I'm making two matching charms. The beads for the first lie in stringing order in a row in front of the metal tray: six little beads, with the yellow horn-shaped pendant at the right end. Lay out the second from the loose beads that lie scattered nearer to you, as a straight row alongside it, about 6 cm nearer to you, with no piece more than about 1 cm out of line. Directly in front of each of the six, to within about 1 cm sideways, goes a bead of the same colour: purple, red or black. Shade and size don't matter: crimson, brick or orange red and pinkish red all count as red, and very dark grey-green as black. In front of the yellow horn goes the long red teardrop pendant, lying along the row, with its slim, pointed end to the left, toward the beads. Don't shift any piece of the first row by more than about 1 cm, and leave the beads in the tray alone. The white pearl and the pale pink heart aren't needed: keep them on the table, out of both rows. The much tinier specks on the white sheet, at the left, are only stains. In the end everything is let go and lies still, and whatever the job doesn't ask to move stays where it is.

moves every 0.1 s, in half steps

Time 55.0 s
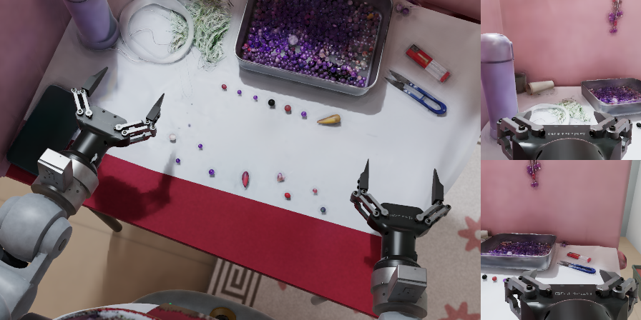C575 R563761323515527595599499485102e540737162 L458759358541525588590502457102e384735211

R490502494492496500460 L493496489500498500500
R481502488483490498460 L484492477500496500500
R466500479470484497460 L472484462502492500500
R456502474462480495460 L465478451502490500500e472438451
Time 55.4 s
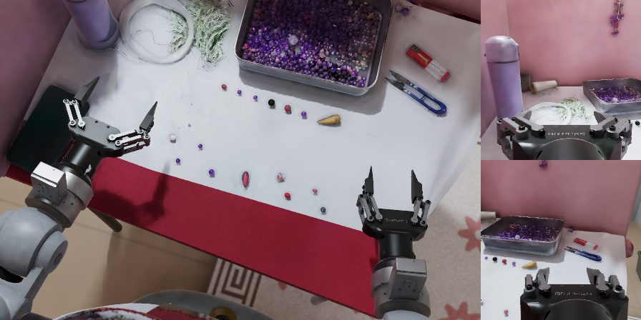C575 R559764319508544589600496493056e548735163 L454757352538525589592502461102e383730205

R451498475462476495460e616484521 L464478445501490498500e465426451
R453502475462476495469e765408556 L468476444501492498500
R454514472461474491484 L466478445501492498500
R451534460452470489495e794322658 L462476446502490500500e480416453
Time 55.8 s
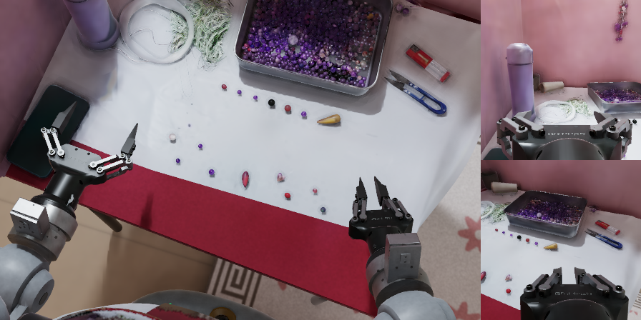C575 R548766315495564576600498508020e584722174 L447753341532523592594501467102e379715194

R454544454447470486500e722334684 L462478446502490500500e474410463
R466546455449472484500e653354689 L468478444500492500500
R471548458451474485500e603374683 L468480446500492500500
R475556457449474486500e575378690 L467478450501492498500e486410477
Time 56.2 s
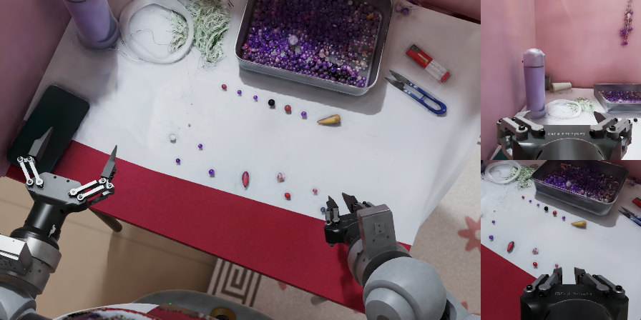C575 R537772310486581557597499525020e611703202 L440748330526522594596501473102e377698186

R488556458452478487500e556380678 L472486462502492500500e476426494
R498554459455480484500e540386663 L482492469
R514538472468488485500e525408619 L494494483
R523522486480492486500e514434575 L499498494
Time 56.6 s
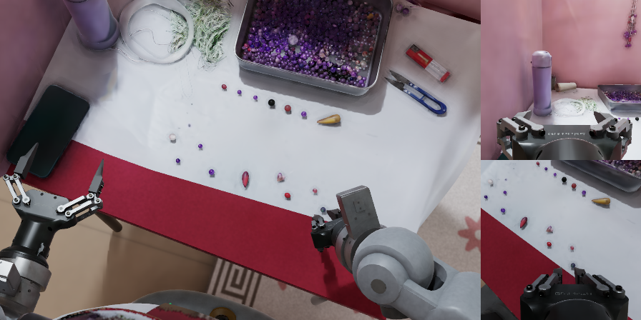C575 R534779304485591538594502534020e617691222 L436747325523522595597501476102e374688185

R523506501494498491500
R507502502
hold
hold
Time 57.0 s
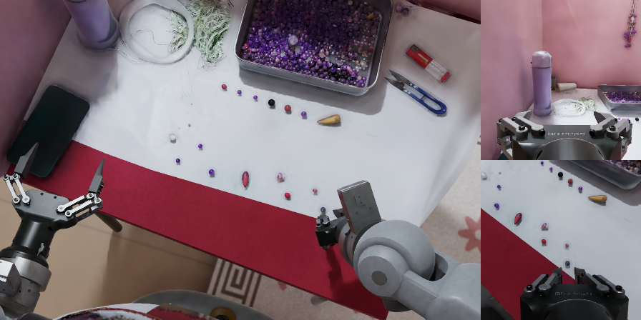C575 R535779304487592536594500535020e617688226 L436747325524522595597501476102e374688185

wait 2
R499506502
R499510504
R499510504
R497512503e501480522
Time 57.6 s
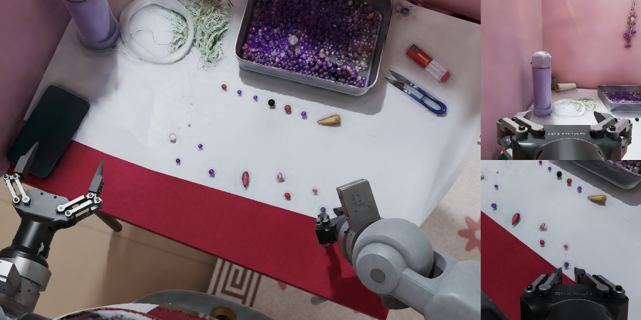C575 R535781305487592536594500534020e617688227 L436747325524522595597501476102e374688185

R495512503e501474529
R499508504
R499510504
R497512505
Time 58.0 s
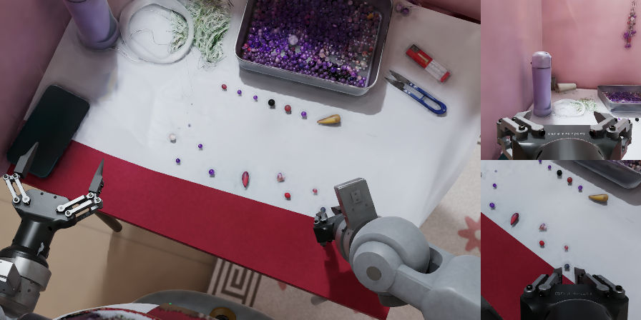C575 R535783306487592536594499534020e617685231 L436747325524522595597501476102e374688185

R497510503e499480523
R496508501e500472525
R500506502
R500508500
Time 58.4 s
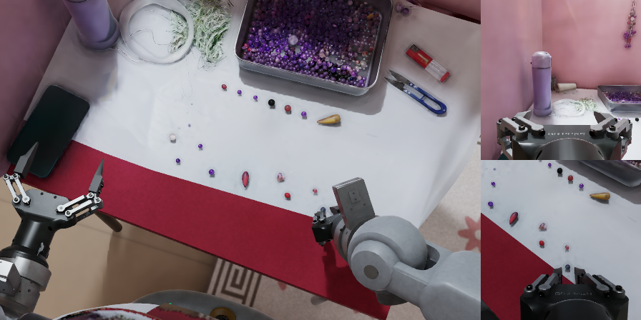C575 R535784306487592536594500534020e617682235 L436747325524522595597501476102e374688185

R498508500
R498508499e498480519
R498510499e499476521
R500508500
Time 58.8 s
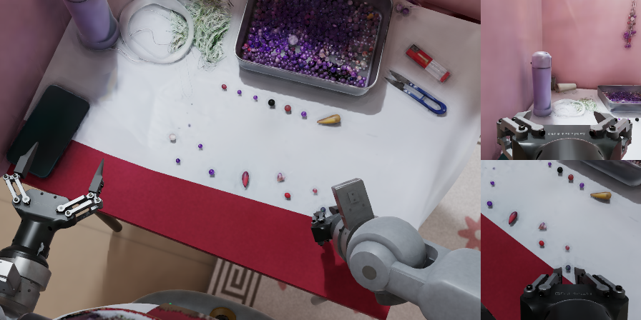C575 R535785307487592537594500534020e617680237 L436747325524522595597501476102e374688185

R500508500
R500500500
R500500500
hold
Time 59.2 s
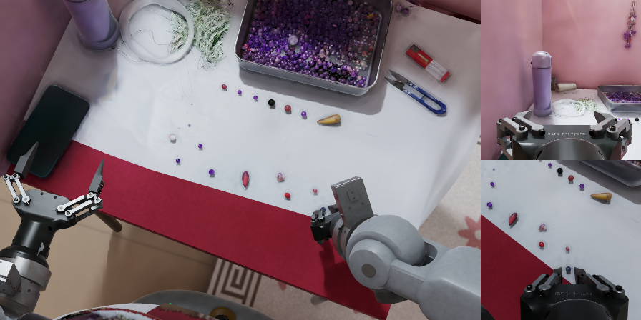C575 R534785307487592536594500534020e617680238 L436747325524522595597501476102e374688185

hold
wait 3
R502500500502498500500
R502500500502498500486
R501502496500500500486e499480513
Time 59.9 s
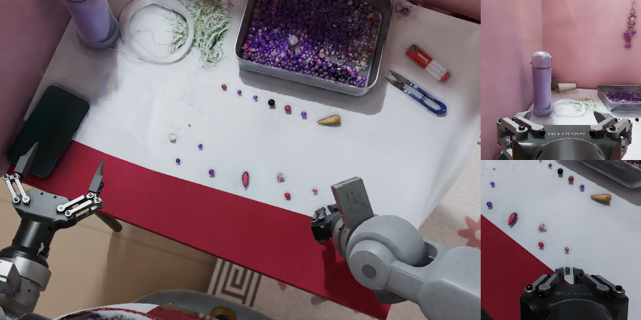C575 R535785307487592537594499535011e617679238 L436747325524522595597501476102e374688185

R500500498500500500491e498474517
R500500500
R498482500
R498462499
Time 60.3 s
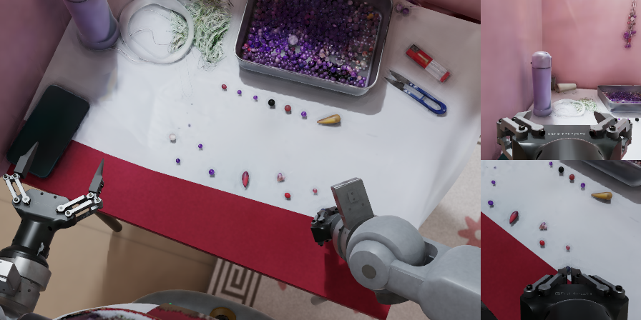C575 R534784306487592536594500535007e617677240 L436747325524522595597501476102e374688185

R500468502e500468500
R501486506e499476506
hold
hold
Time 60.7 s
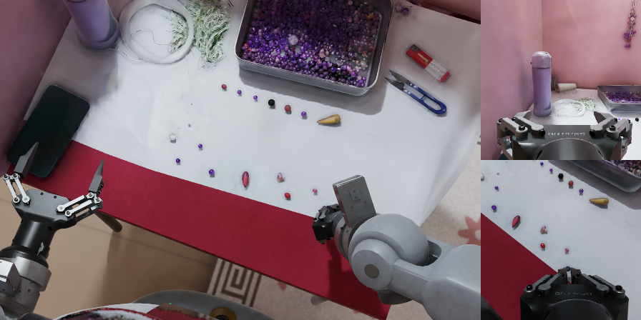C575 R535781307487592537594499535007e617674239 L436747325524522595597501476102e374688185

hold
hold
hold
hold
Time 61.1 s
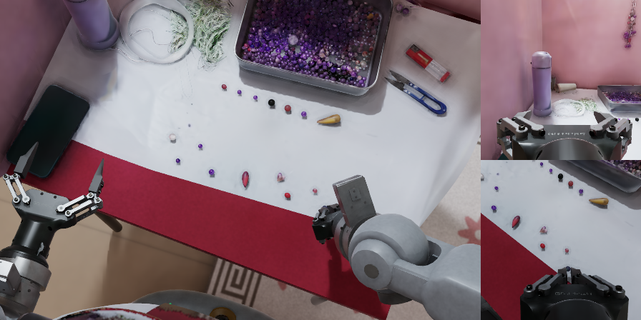C575 R535781307487592537594499535007e616674241 L436747325524522595597501476102e374688185

R483496523
R464492546
R439490587
R422496610
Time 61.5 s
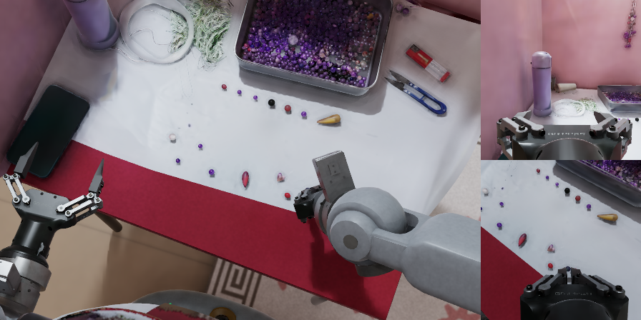C575 R525780317487592536594500535007e611674255 L436747325524522595597501476102e374688185

R413498622
R415498622e419502625
R434512599e429504596
R453524577
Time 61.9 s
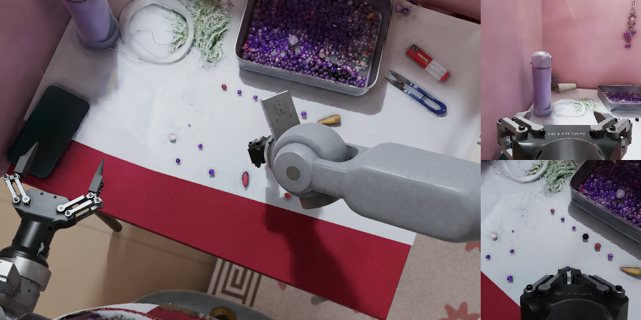C575 R510781338487592537593499536007e597675278 L436747325524522595597501476102e374688185

R480528538
R493524512
R500514502500502500512e492488508
R502508500500502500512e492480510
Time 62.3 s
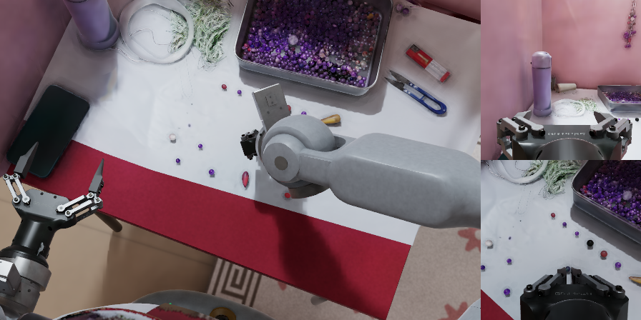C575 R508785341487592537594500534012e594677282 L436747325524522595597501476102e374688185

R503500503500500500510
hold
hold
hold
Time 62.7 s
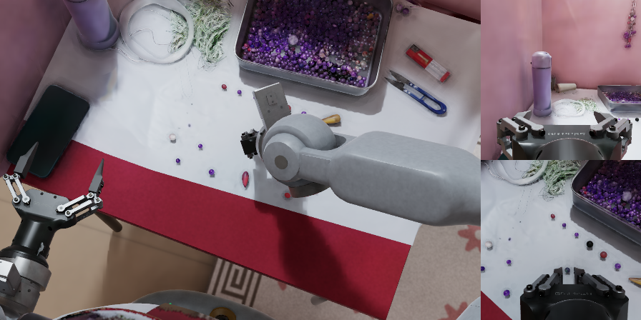C575 R508785341486592537594500534019e593675282 L436747325524522595597501476102e374688185

hold
R504484493
R507468486
R483472473
R460482462502496500500
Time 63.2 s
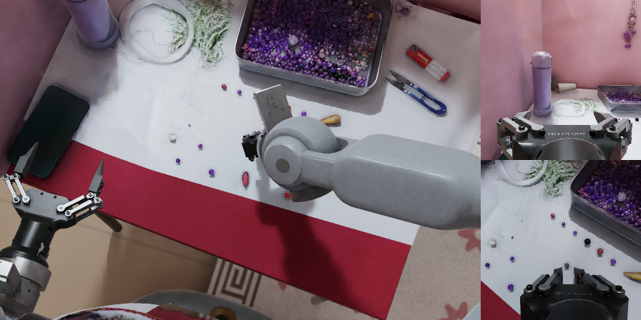C575 R507781338488592537594499534019e593673282 L436747325524522595597501476102e374688185

R422494433500494500500
R399498414500494502500
R404500419499492502500
R429502437499494502500
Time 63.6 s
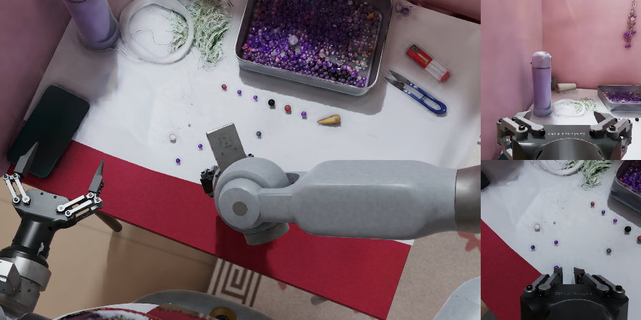C575 R491781324486592537593499537019e586677288 L436747325524522595597501476102e374688185

R464500472e484528510
R485500487e498520500
hold
hold
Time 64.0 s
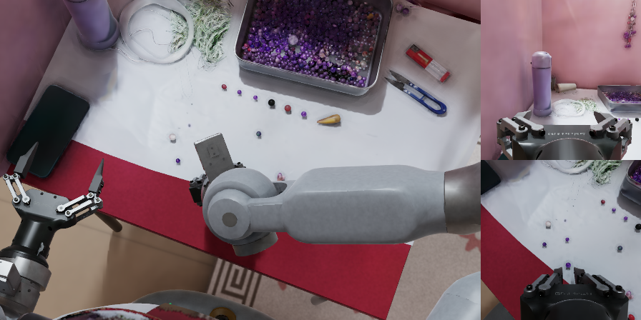C575 R488781322485592536593500538019e584680290 L436747325524522595597501476102e374688185

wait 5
R499514506
R499528513
R498528509
R497520503
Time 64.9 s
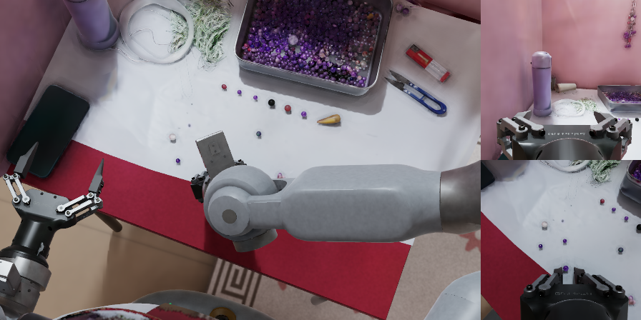C575 R488784324486592537593499537019e584682290 L436747325524522595597501476102e374688185

R496510501498498500487e500518498
R498506500498498500487e503518495
R498502500500500500491
hold
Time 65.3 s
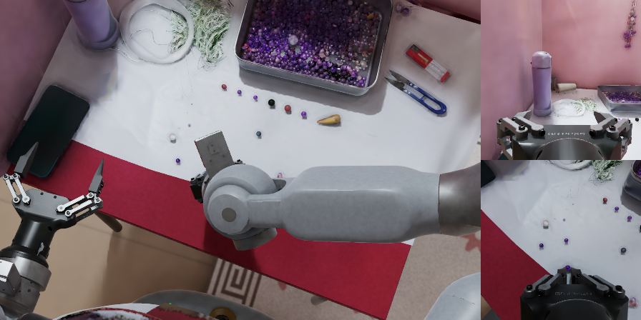C575 R488785324485592536592499538008e584684289 L436747325524522595597501476102e374688185

R498482500
R498462500
R497468503e507496494
R499486502e507506494
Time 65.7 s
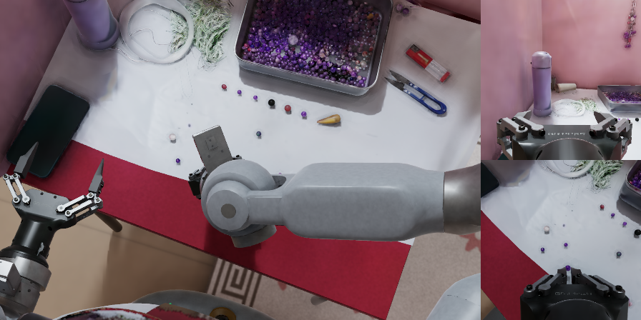C575 R487781324486592536592499538008e585683289 L436747325524522595597501476102e374688185

hold
hold
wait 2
R524498506
R547494515500502500500
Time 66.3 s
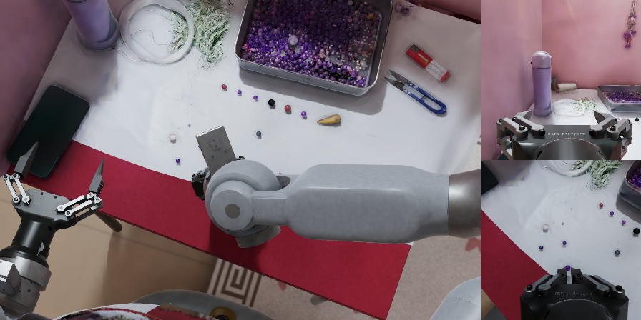C575 R490780324485592536592500538008e587683286 L436747325524522595597501476102e374688185

R583496529
R606498536500504500500
R623500540500508500500
R622500544500506500500
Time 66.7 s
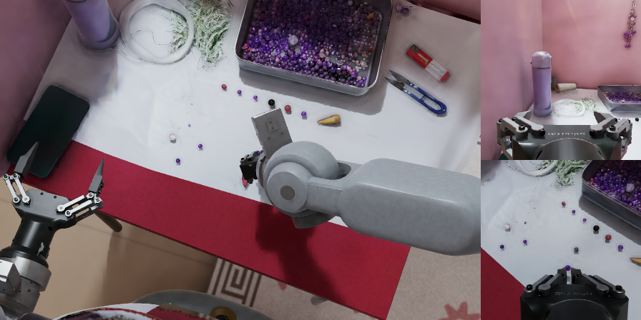C575 R510780331485592536593500537008e599678275 L436747325524522595597501476102e374688185

R599514535
R577526528500506498500
R538528511e501484498
R513524503e493482512
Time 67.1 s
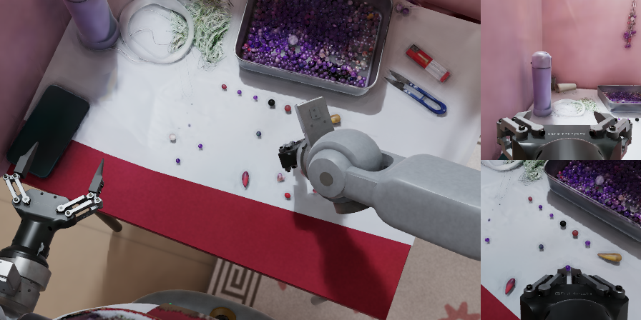C575 R522784335487592536594500534008e604675269 L436747325524522595597501476102e374688185

R502512501500500500512
R500504500500500500512
R499500502500500500509
Re496486507
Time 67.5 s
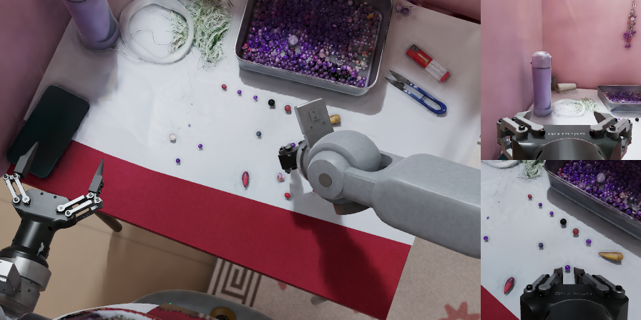C575 R522785335487592536594500534018e603674270 L436747325524522595597501476102e374688185

Re496486507
hold
hold
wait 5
R502484493
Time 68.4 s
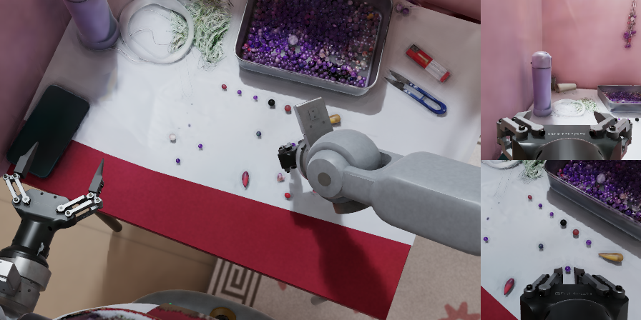C575 R522785335487592536594500534019e603672270 L436747325524522595597501476102e374688185

R505468486
R513472470
R520484456
R535498425e531478443
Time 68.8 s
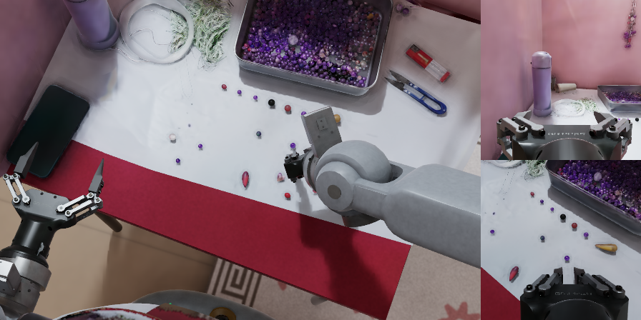C575 R525781329487592536594500534019e607669264 L436747325524522595597501476102e374688185

R542500403e541478422
R536500411
R524500430
R513498468
